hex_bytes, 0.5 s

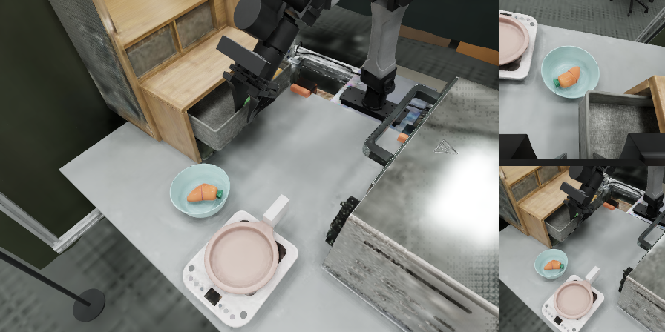R -42 466 498, -54 73 -43, -76 -20 62, 30. Camera 602, -6 79 61, 100 7 0

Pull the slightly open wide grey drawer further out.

81077E7F1800800800983
